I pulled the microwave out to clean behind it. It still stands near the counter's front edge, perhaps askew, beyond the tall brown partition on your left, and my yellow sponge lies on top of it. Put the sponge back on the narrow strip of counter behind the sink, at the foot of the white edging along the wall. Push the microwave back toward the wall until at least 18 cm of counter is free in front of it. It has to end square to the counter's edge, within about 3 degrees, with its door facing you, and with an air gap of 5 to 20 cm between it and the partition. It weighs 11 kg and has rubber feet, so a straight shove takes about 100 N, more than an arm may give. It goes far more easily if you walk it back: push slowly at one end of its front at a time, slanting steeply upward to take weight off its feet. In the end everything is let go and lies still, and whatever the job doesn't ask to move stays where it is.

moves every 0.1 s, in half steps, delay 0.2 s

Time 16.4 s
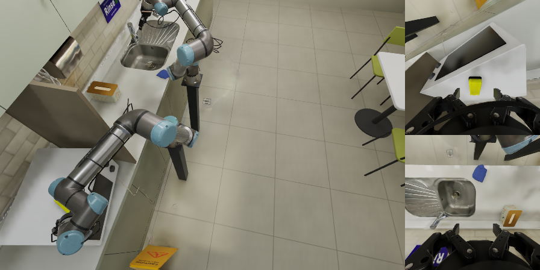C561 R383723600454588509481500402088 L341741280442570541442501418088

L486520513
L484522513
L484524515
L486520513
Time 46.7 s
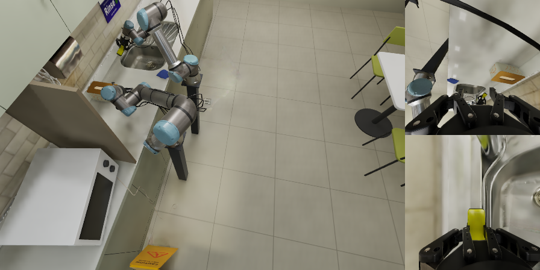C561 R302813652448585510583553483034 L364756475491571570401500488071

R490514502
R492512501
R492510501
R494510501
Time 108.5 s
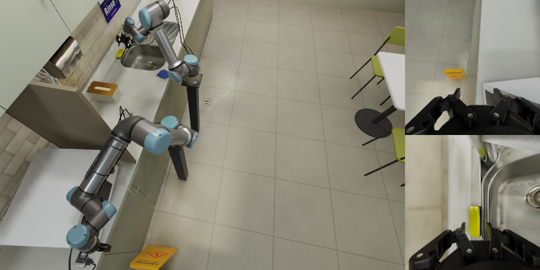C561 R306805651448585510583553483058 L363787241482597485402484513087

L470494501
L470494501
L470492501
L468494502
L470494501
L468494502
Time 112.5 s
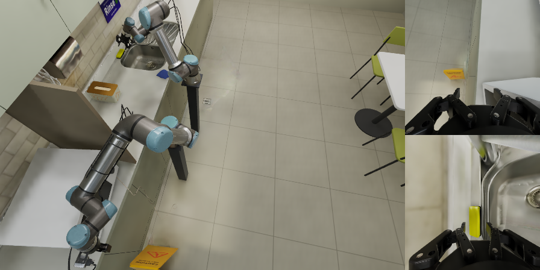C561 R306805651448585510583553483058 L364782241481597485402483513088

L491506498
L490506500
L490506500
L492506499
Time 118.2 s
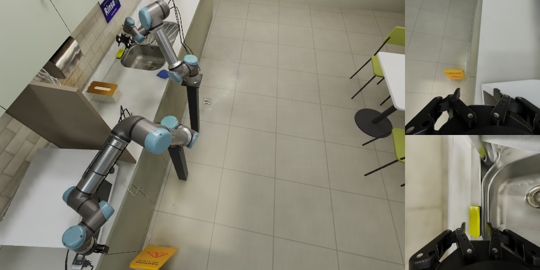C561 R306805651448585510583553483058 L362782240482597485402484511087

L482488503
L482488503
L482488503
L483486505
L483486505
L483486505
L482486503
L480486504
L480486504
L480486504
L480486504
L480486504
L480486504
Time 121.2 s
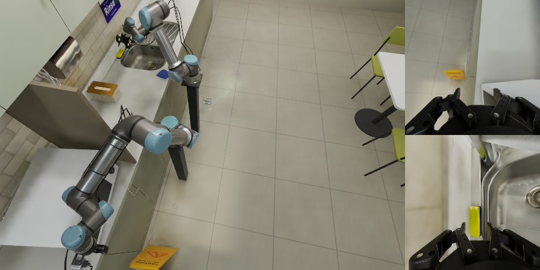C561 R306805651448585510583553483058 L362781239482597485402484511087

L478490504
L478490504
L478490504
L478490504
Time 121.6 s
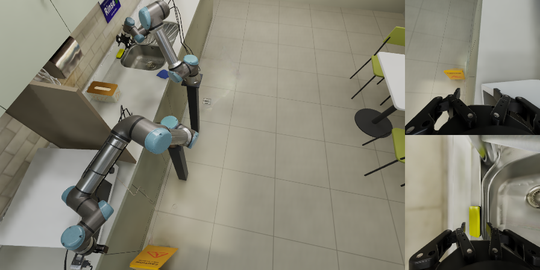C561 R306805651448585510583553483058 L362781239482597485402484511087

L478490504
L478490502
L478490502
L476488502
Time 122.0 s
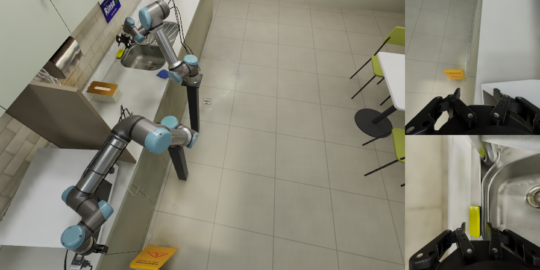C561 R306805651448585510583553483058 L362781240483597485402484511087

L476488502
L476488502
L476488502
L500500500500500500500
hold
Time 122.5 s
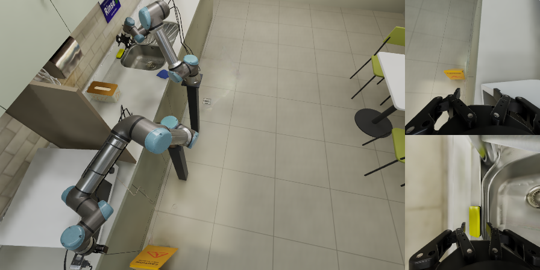C561 R306805651448585510583553483058 L362780239482597485402484511087

L502500500
L504500499
L509508504
L509508506
L510508508
L510504508
L509500506500502502500
L509498506
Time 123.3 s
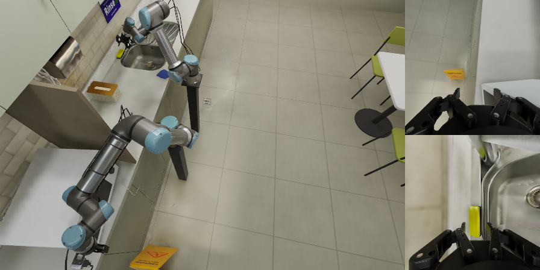C561 R306805651448585510583553483058 L363781240483597485402484511088

L509498506
L509498506
L509500504
L507502503
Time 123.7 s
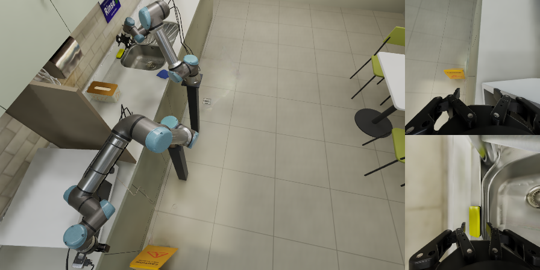C561 R306805651448585510583553483058 L363781241482597485402484512088

L506502501
L504504501
L504502499
L504502499
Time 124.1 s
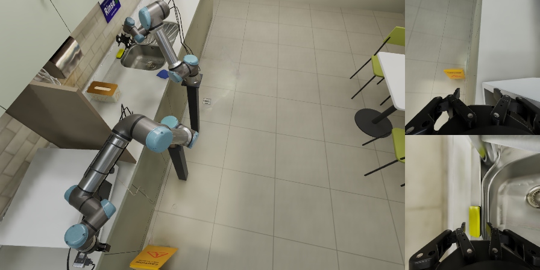C561 R306805651448585510583553483058 L364782241482597485402483512088

hold
hold
hold
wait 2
L498492498498502502500
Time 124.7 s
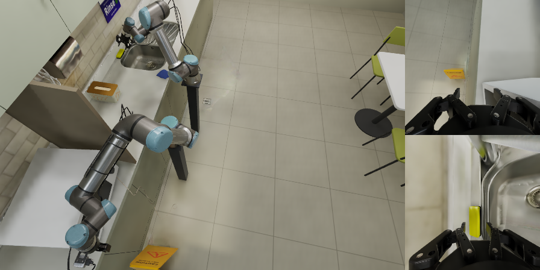C561 R306805651448585510583553483058 L364782241482597485402483512088

L493486497
L489486498
L489490498
L489490498
L489494498
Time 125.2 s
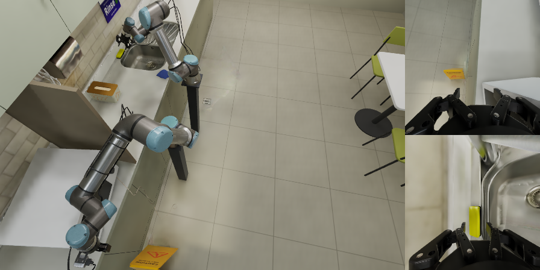C561 R306805651448585510583553483058 L364782241481597485402483512088

L490496500
L492498499
L494498499
L494500499
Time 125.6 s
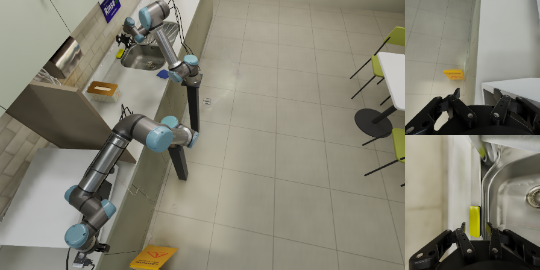C561 R306805651448585510583553483058 L363781241480597485402482513088

L494500501
L496502501
hold
L498502500
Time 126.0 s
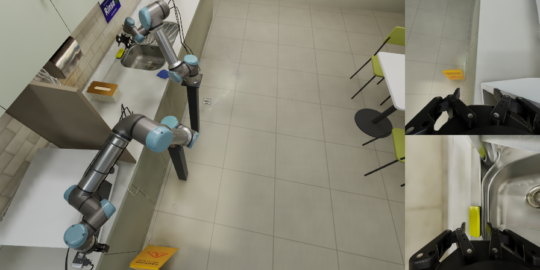C561 R306805651448585510583553483058 L362781241480597485402482513088

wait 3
L498500500
hold
hold
L496500501
L496500501
L496500501
L494500501
L494500501
L494500501
L494500501
L492500501
L492498501
L492498501
L492498501
L492498501
L492498501
L492498501
L492498501
L492498501
L492498501
L492498501
L492498501
L492498501
L492498501
L492498501
L492498501
L492498501
L492498501
L492498501
L492496501
L492496501
L490496502
L490496502
L490496502
L490494500
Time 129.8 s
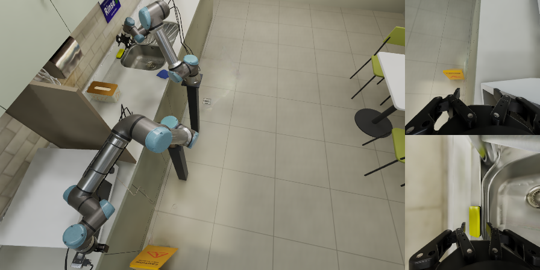C561 R306805651448585510583553483058 L362781241481597485402483512087

L490494500
L490494500
L490494500
L490494502
L488494502
L488492502
L488492502
L488492500
L488492500
L488492500
L488492500
L488492500
L486492501
L486490501
L486490501
L486490501
L486490501
L486492501
L486492501
L486492503
L486492503
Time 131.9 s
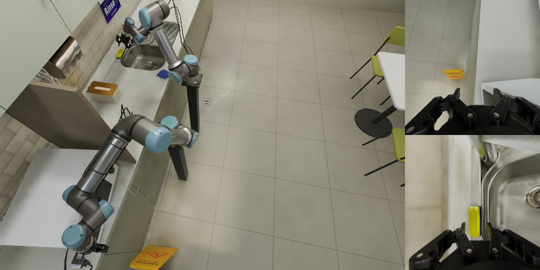C561 R306805651448585510583553483058 L362780240482597485402483512087

L486492503
L486492503
L486492503
L486492503
L486492503
L486492503
L486492503
L486492501
L486492501
L486490501
L486490501
L486490501
L486490501
L484490501
L484490501
L484490501
L484490501
L484490501
L484490501
L484488501
L484490501
L482488501
L482488501
L482488501
L482488501
L482488501
L482488501
L482488501
L482488501
L482488501
L480488502
L480488502
L480488502
L480490502
L480490502
L480490502
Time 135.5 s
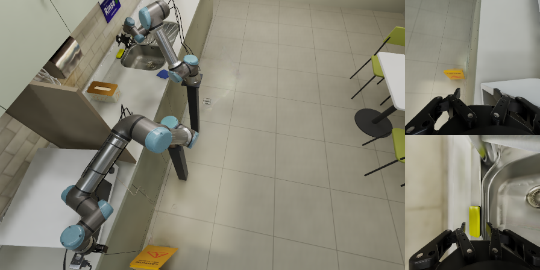C561 R306805651448585510583553483058 L362779240482597485402484512087

L480490502
L480490502
L480492502
L480492502
L480492504
L482492503
L482492503
L480492504
L480492504
L480490504
L480490504
L480490502
L480490502
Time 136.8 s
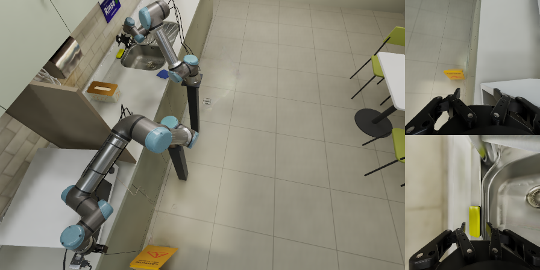C561 R306805651448585510583553483058 L362779240482597485402484512087

L480490502
L480490502
L478488502
L478490502
L478490502
L478488502
L478488502
L478488502
L478488500
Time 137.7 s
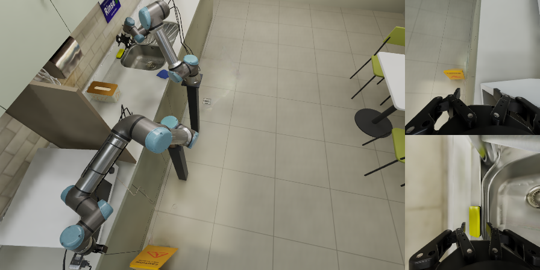C561 R306805651448585510583553483058 L362779240482597485402484512087

L478488500
L476488500
L478490502
L476488502
L476488502
L476488502
L476488500
L476488500
L476488500
L476488502
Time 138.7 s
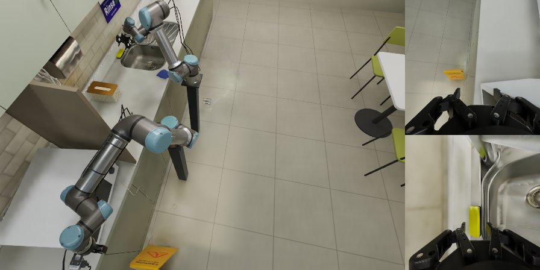C561 R306805651448585510583553483058 L362778240482597485402484512087

L500500500500500500500
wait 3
L502500502
L502500502
L505500503
L507500505
L507500505500502502500
L507498505
L507498503
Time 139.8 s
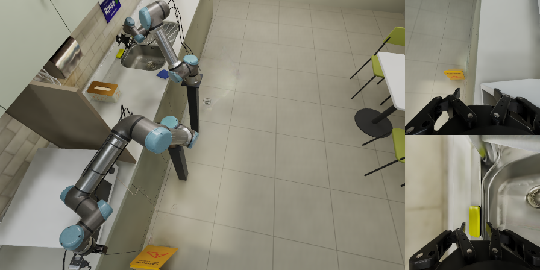C561 R306805651448585510583553483058 L362778240482597485402484512088

L507500503
L506502501
L504502501
L504504501
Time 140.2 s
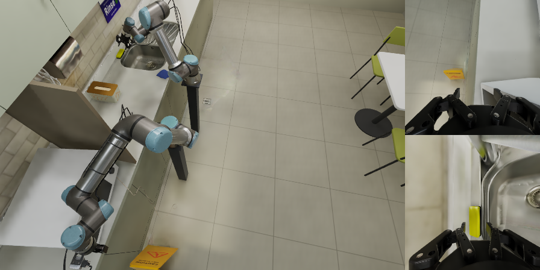C561 R306805651448585510583553483058 L362779240481597485402483513088

L504504499
L504502499
L504500499
L504500499
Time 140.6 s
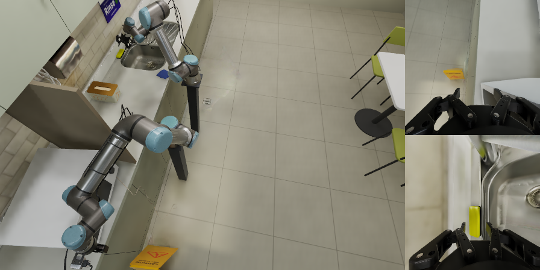C561 R306805651448585510583553483058 L362779240481597485402483513088

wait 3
L502498502
L500498502
L496496501
L494496501
L494498501
L494498501
L492498499
L494498499
L494498499
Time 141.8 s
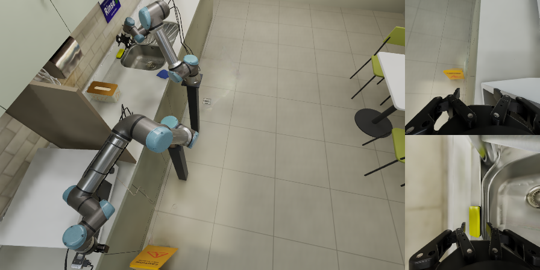C561 R306805651448585510583553483058 L363780240481597485402483513088

L494500499
L494500499
L494500499
L494502501
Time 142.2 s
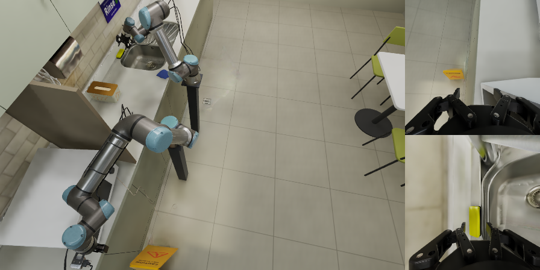C561 R306805651448585510583553483058 L362779240481597485402483513088

L494504501
L496504501
L494502501
L494502501
L492502501
L492502501
L490502502
L490500502
L491500504
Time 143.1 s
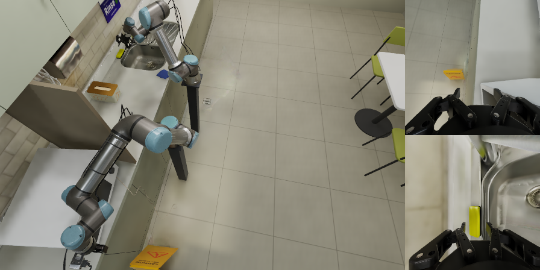C561 R306805651448585510583553483058 L362779240482597485402483512087

L491500504
L491500504
L491500504
L489500504
L488500502
L488500502
L488500502
L488500502
L486500503
L486500503
L486500503
L486500503
L486500503
L484500503
L484500503
L484500503
L484500503
L484500503
L484500503
L484500503
L484500503
L484500503
L484500503
L484500503
L484500503
L484500503
L484500503
L484500503
L484500503
L484500503
L484500503
L484500503
L482498503
L482498503
L482498503
L482498503
L482498501
L482496501
L482496501
L480496502
L480496502
L480496502
L480494502
L480494502
L480494502
L480494502
L478494502
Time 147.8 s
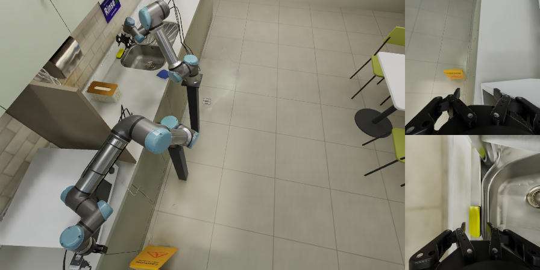C561 R306805651448585510583553483058 L362779240482597485402484512087

L478494502
L478494502
L478492502
L478492502
L478492502
L478492502
L476492502
L476492502
L478492502
L478492502
L476492502
L476492502
L476492502
L478492502
L478492502
L476492502
L476492502
L478492502
L476494502
L476494502
L476492502
L476492502
L476492502
L476492502
L476492502
L476492502
L476492502
L474492503
L474490503
L474490503
L474490503
L474490503
L474490503
L474488503
L474488503
L472488503
L472488501
L472488501
L472490501
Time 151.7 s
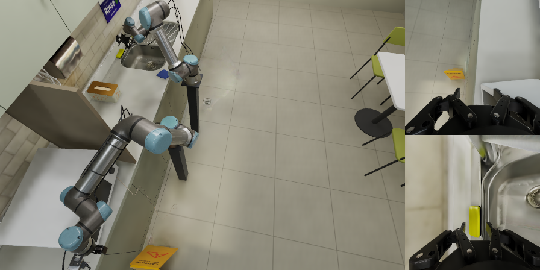C561 R306805651448585510583553483058 L362778239482597485402484512087

L472488501
L472488501
L472490503
L472490503
L472490503
L472488503
L470490503
L472490503
L472490503
L472492503
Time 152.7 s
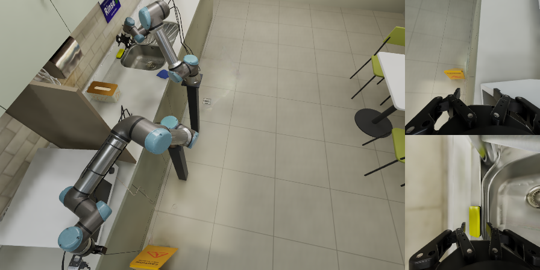C561 R306805651448585510583553483058 L362778239482597485402484512087

L472492503
L472492503
L472492503
L472492505
L472492505
L472492503
L472492503
L472492505
L472492503
L472492503
L470492503
L470490503
L470490503
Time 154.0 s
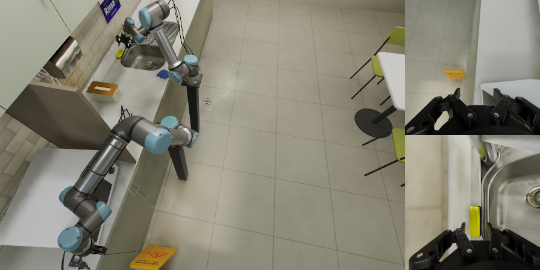C561 R306805651448585510583553483058 L362778239482597485402484512087

L470490503
L470492503
L472492505
L472492505
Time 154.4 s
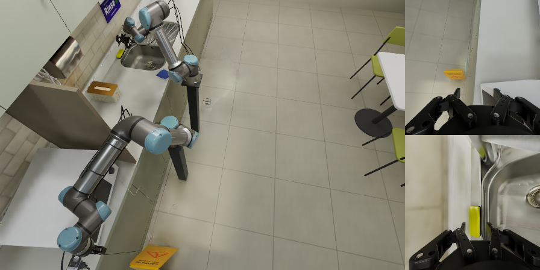C561 R306805651448585510583553483058 L361777238482597485402484512087

L470492505
L470492505
L470490503
L470490503
L470490503
L470490503
L470492503
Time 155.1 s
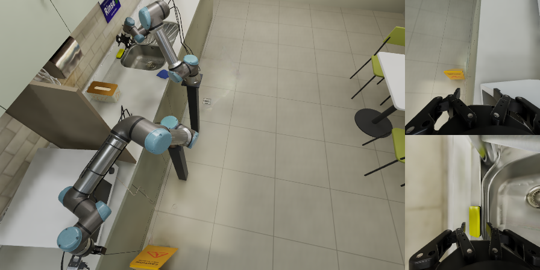C561 R306805651448585510583553483058 L361777238482597485402484512087

L470492503
L470492503
L470492505
L470490505
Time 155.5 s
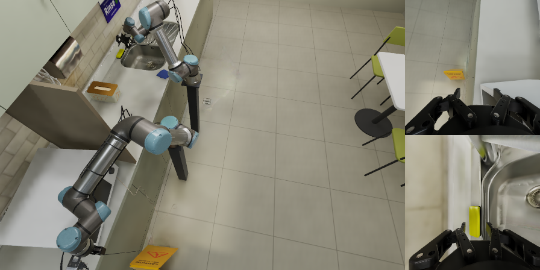C561 R306805651448585510583553483058 L361777238482597485402484512087

L470490503
L470490503
L470490503
L470490503
L470492503
L470492503
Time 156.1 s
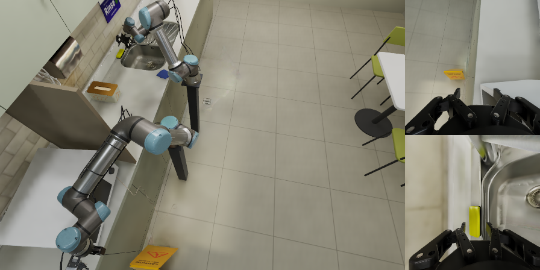C561 R306805651448585510583553483058 L361776238482597485402484512087

L470492503
L470492505
L470492505
L470492505
L470492505
L470492505
L470492505
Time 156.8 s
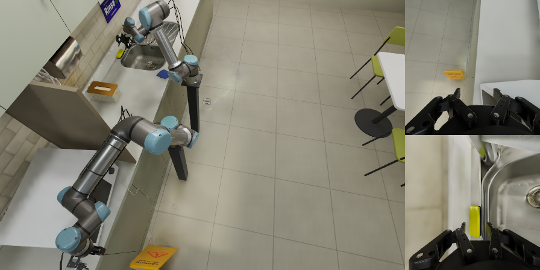C561 R306805651448585510583553483058 L361776238482597485402484512087

L470492505
L470492505
L470494505
L472496505
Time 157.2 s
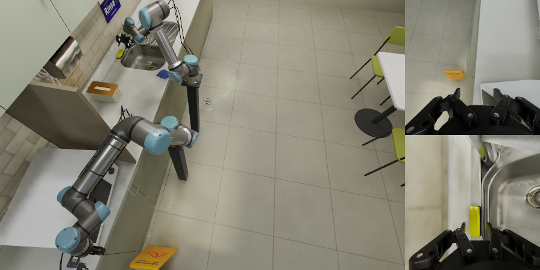C561 R306805651448585510583553483058 L361776238482597485402484512087

L472496505
L473496507
L473496507
L473496507
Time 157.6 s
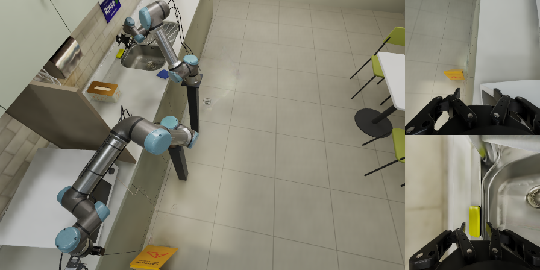C561 R306805651448585510583553483058 L361776238482597485402484512087

L472496505
L472496505
L472496505
L472496505
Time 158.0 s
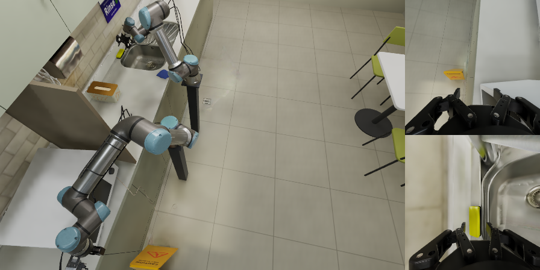C561 R306805651448585510583553483058 L361776238482597485402484512087

L472496505
L472494505
L472494505
L470494505
